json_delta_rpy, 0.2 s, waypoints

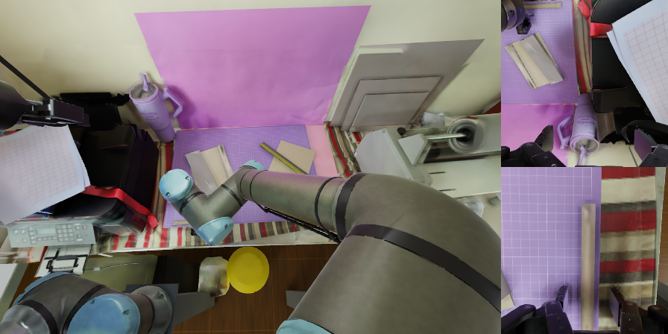R 277 166 19, -1 0 -100, -100 -4 1, 48. L 371 372 445, 50 0 -86, -1 100 0, 87. Camera 66 -7 779, 49 0 -87, -2 -100 0

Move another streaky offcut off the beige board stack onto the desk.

{"right": {"position": {"x": 1.0, "y": 1.0, "z": 27.9}, "grip": 0.94}}
